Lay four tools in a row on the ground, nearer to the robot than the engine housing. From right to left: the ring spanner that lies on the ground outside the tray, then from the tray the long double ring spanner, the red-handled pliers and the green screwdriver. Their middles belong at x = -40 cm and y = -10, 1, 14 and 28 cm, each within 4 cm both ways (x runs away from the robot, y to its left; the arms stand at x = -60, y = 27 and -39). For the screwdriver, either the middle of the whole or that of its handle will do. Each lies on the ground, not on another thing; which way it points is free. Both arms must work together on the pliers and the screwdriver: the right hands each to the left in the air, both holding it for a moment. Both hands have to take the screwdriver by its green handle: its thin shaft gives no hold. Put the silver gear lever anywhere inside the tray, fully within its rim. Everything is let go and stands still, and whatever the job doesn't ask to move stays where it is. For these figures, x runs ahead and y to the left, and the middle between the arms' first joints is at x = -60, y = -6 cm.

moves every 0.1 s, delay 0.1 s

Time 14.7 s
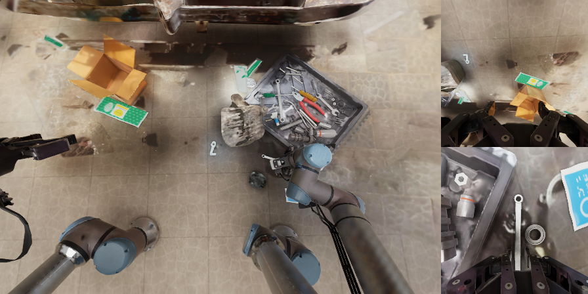C581 R575703260500600500470500405030 L396600272504587549400502505087

R500503500
R500500500
hold
R500499500
R500498500
R500497500
R501496500
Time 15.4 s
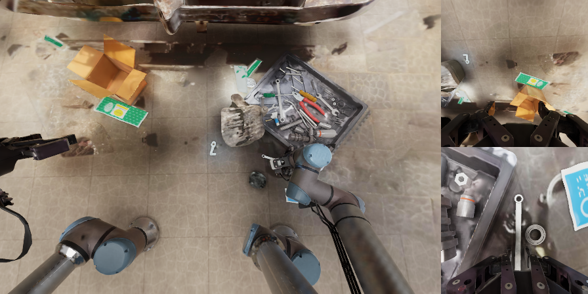C581 R574703260500600500470500405030 L396600272504587549400502505087

R501496501
R501497501
R501498501
R501498501
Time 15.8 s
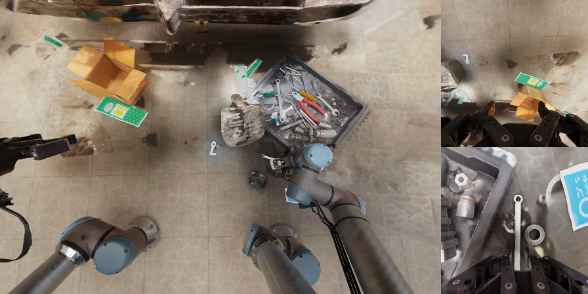C581 R575703260500600500470500405030 L396600272504587549400502505087

R501498501
R501498501
R501497501
R501497501501500500470
R500497501501500500470
R500498501500500500470
hold
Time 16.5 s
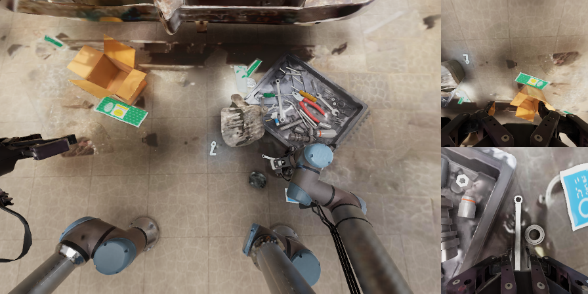C581 R575702260500600500470500405016 L396600272504587549400502505087

R500499500500500500484
R500499501500500500488
R500493501500500500488
R500487501500500500488
R494475496
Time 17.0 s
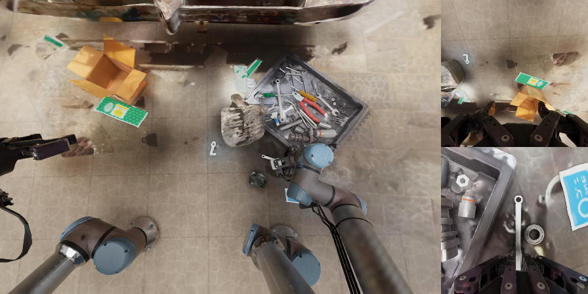C581 R575701260500600500470500405011 L396600272504587549400502505087

R488465490
R475459480500492500490
R464456471501486499490
R455455464501479499490
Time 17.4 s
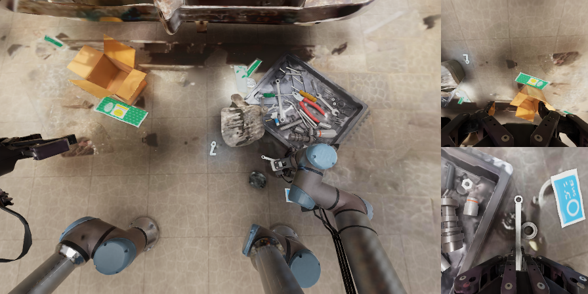C581 R571693257500600500472500404011 L396600272504587549400502505087

R450456459501474499490
R447458455500472500490
R446458454500470500490
R449461456500472500490
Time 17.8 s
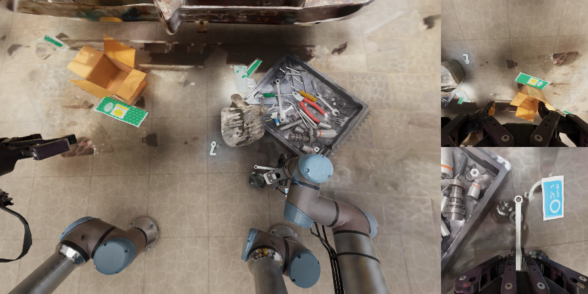C581 R559682248500600501493501400011 L396600272504587549400502505087

R452463458500473500490
R461469466500480500490
R469475474500486500490
R479483483500491500490
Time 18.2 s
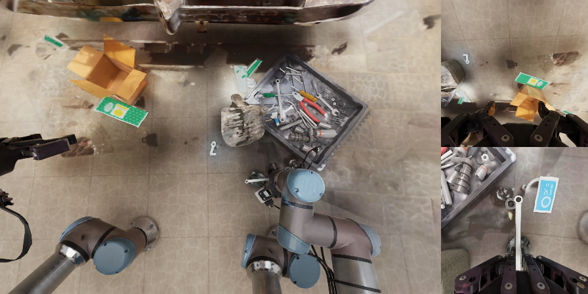C581 R548674238500600500514500401011 L396600272504587549400502505087

R488490490500495500490
R493494495
R497497497
R498498499
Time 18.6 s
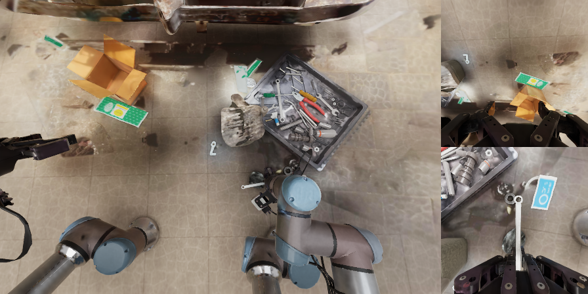C581 R545672236500600500518500402011 L396600272504587549400502505087

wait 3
R495502501500496500490
R481509501500484500490
R461521500500467500490
R437534495500448500490
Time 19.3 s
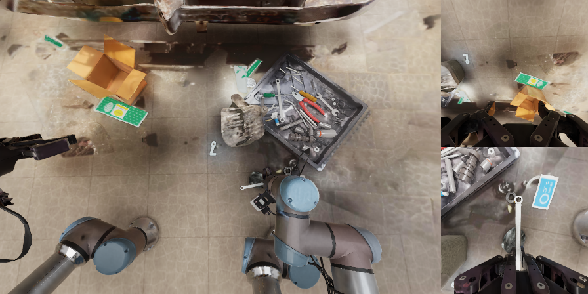C581 R542673236500600501525501403011 L396600272504587549400502505087

R416547485500432500490
R401556472500420500490
R396561457500415500490
R419548461500433500490
